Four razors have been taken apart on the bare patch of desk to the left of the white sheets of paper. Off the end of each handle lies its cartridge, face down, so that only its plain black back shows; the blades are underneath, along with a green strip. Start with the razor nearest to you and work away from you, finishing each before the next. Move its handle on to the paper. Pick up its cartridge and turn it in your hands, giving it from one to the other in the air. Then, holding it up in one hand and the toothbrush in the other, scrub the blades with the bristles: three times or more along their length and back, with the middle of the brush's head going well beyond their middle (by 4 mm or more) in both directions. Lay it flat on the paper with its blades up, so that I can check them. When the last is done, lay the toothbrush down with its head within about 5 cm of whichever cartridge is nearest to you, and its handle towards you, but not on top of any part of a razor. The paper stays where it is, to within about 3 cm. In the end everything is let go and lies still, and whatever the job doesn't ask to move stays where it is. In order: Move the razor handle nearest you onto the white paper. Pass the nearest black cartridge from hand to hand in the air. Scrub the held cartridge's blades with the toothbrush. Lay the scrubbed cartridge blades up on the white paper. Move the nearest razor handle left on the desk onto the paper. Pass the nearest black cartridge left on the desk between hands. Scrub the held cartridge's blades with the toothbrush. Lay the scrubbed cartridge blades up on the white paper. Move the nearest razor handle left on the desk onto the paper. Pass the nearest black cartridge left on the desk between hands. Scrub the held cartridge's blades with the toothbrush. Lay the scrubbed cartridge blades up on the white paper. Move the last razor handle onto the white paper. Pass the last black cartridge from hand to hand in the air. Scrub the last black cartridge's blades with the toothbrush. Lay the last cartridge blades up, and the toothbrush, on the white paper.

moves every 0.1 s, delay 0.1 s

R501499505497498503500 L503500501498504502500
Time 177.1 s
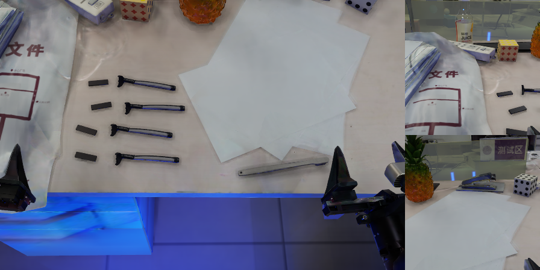C564 R569639313486507599599507513088 L432640313507509599600500493088

R502498511493497506500 L505501502497507504500
R501490522488493513492 L512499504494515508491
R501484530484490518492 L517497507492522511491
R501483535481488522489 L522496508491527513488
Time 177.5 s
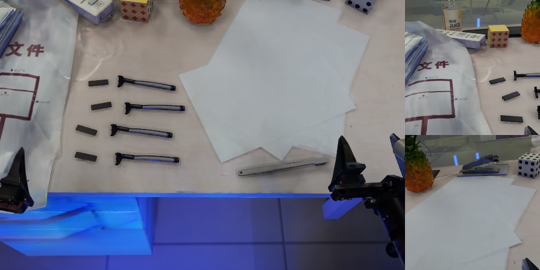C564 R571639319482522596597520514083 L434642314518519597598504481082

R500485536479487523492 L524497507491530515492
R500488536476487523490 L524499506490530515488
R501491534475487523493 L523502505489530515492
R501492533474487523490 L521503505489530515489
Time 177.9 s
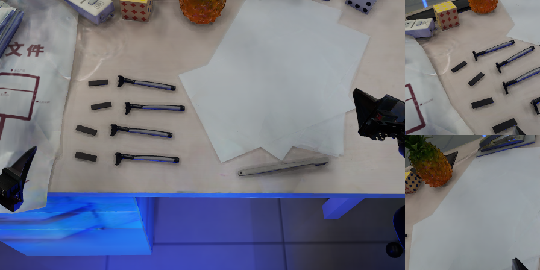C564 R573634335460540582585551517070 L441641317546538580583513446067

R501493532474487524493 L522504504488530515492
R500492530474488523491 L522504502488530515488
R500491527475488522493 L521505501488530515492
R498493517481490517494 L520505500487530515489
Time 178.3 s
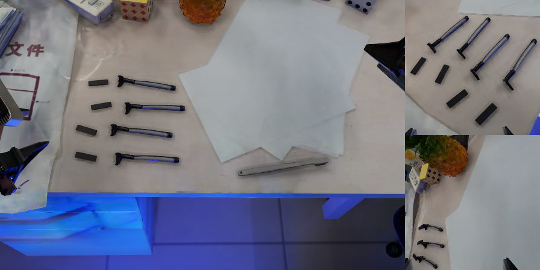C564 R576631350437549560565576506058 L449642321562559552555515418053

R497495508487493513500 L519506500487529515492
R496495501493496507500 L517505499487527514489
R496496498498497504500 L516505498487526514492
R497496497 L511503497490520510494
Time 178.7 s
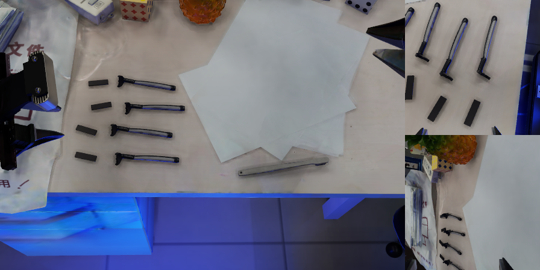C564 R576630355427549548554584497054 L456643324562576518519507402039

R497497498 L507502495492514507500
R498496498 L503500494495507504500
R498496498 L501499494497503501500
R498497499 L500499495
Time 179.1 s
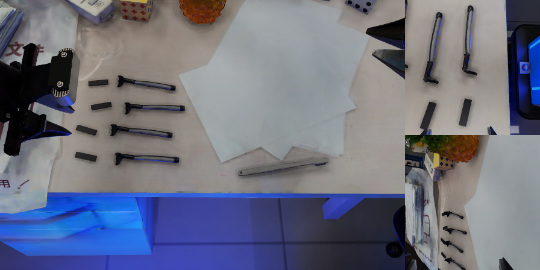C564 R575629355426548547554584498054 L459644324557582502503500400035

L500499496
L500498497
L500498497
L500499497
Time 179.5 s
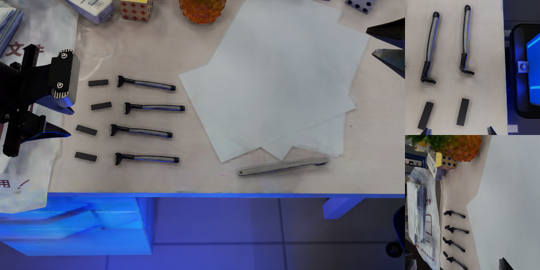C564 R575629354425547547553585498054 L459644323557582501503500400035

L501499498
hold
hold
hold
hold
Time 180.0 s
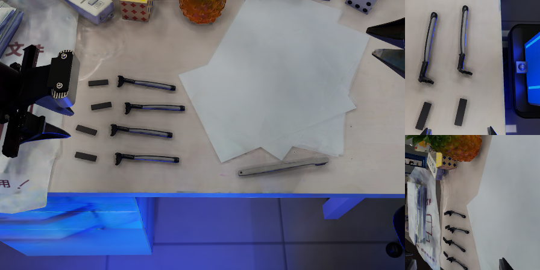C564 R575629354425547547553585498054 L459644323557582500502499400035

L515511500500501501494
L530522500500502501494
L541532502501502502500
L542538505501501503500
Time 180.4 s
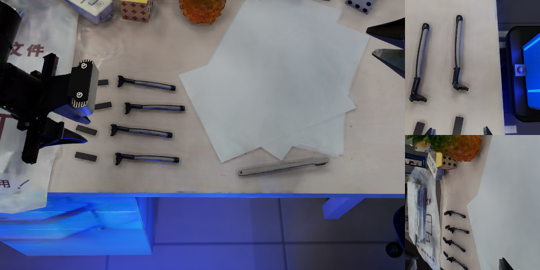C564 R575629354425547547553585498054 L467649322558582498499498400030

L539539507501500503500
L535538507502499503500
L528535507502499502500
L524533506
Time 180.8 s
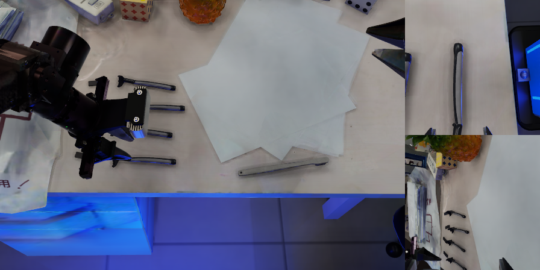C564 R575629354425547547553585498054 L482664322555583496496498400029

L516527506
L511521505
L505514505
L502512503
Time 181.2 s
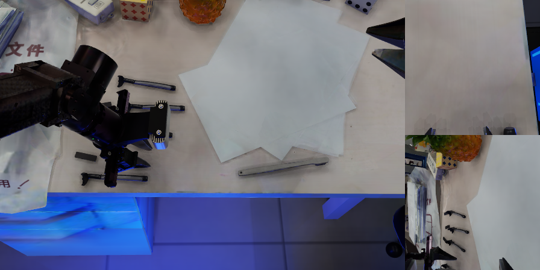C564 R575629354425547547553585498054 L488673323555583497497498400029

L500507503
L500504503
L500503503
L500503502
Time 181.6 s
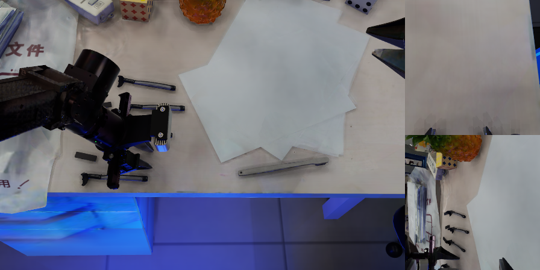C564 R575629354425547547553585498054 L488675323555583497497498400029

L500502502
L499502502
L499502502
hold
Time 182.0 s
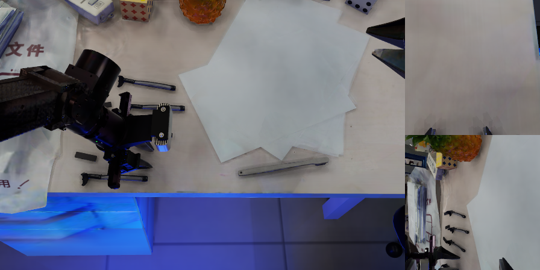C564 R575629354425547547553585498054 L488675323555583498497499400029

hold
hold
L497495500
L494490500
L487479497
